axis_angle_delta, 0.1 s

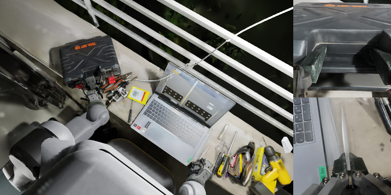R 269 -224 30, 51 -3 -86, -5 -100 1, 8. L 310 515 87, 56 74 -36, 80 -61 -1, 65. Camera 130 11 1122, 22 16 -96, 59 -81 0

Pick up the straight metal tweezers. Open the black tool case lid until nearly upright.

right position: 0.8 0.4 4.6; rotation: 0.20 -0.93 0.30 1.4; gripper: 0.0
left position: 1.1 1.4 4.6; rotation: 0.53 -0.84 0.06 1.2; gripper: 8.8
